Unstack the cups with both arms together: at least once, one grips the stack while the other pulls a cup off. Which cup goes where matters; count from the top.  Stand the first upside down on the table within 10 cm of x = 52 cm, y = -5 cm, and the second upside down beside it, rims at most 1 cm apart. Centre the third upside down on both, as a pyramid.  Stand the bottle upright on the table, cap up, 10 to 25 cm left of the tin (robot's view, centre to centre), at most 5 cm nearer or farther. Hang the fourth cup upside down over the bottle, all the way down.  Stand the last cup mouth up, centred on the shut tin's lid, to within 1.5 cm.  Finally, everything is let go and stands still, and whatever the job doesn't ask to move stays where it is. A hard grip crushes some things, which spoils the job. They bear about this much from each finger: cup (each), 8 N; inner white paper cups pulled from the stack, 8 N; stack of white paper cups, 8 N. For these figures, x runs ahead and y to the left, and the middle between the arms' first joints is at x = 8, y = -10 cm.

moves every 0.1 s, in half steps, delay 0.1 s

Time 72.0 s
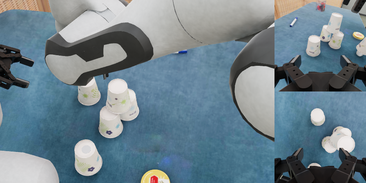C552 R467672397499599511599499516077e544564312 L425687408586550500508486401085e426568349

R448608635471502498500
R450612596475502497500
R456600564481502498500
R466574535487500498500
R475548517494500499500
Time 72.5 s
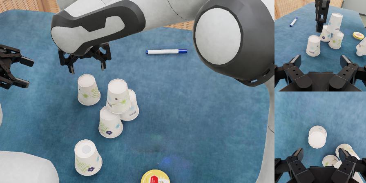C552 R462694415500600498599500515077e542582339 L425687408586550500508486401085e426568349

R486526509
R491512506
R493502504
R493498504
R493494504
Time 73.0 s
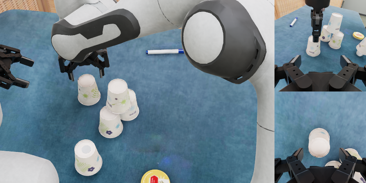C552 R461701416502600496599499515077e540588344 L425687408586550500508486401085e426568349

R491490504
R491488504
R491486504
R491486504
R491486504
R493486504
R494490501
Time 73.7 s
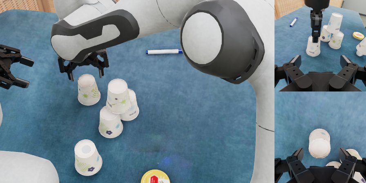C552 R461700416501600497599499515077e539588344 L425687408586550500508486401085e426568349

R498492498
R499496496
R501496496
R501496496
R501498496
R503498495
R504498497
R504498497
R504498497
R504498497
R504498497
R504498497
R503500495
R503500495
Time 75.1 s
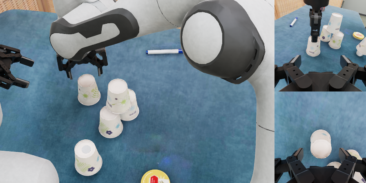C552 R460700416501600497599500515077e539588344 L425687408586550500508486401085e426568349

R503500495
R501500496
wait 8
R500512500
R500524500
R498538502
R497550507
R492554510
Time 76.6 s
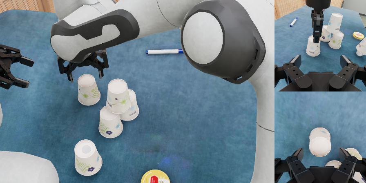C552 R461702415502600495599499516077e540588344 L425687408586550500508486401085e426568349

R488556513
R485548515505500503474
R483538516505500503474
R483528518507500503478
R486522519506498501487
